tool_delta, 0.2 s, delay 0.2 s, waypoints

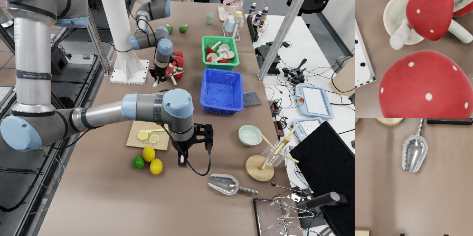R 33 679 294, 9 99 -6, -8 -5 -100, 52. L -125 894 927, -23 96 14, 87 26 -41, 19. Camera 1011, 1 82 58, 100 -1 0

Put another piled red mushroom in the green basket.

R499500500500500500501 L516504462500500501481
